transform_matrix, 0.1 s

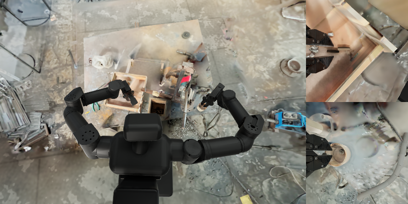R 369 -458 102, 0 -1 -100, -62 -79 0, 12. L 404 160 45, 0 0 -100, -59 80 0, 25. Camera 1 -44 1254, 30 1 -95, 6 -100 1
right matrix: 0.787 -0.617 0.001 0.369 -0.617 -0.787 -0.005 -0.458 0.004 0.004 -1.000 0.102; gripper: 0.012
left matrix: -0.804 -0.594 0.000 0.404 -0.594 0.804 -0.001 0.160 0.000 -0.001 -1.000 0.045; gripper: 0.025

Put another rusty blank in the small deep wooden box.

right matrix: 0.786 -0.618 0.000 0.369 -0.618 -0.786 -0.005 -0.458 0.004 0.004 -1.000 0.102; gripper: 0.000
left matrix: -0.804 -0.594 0.000 0.404 -0.594 0.804 -0.001 0.162 0.001 -0.001 -1.000 0.038; gripper: 0.018
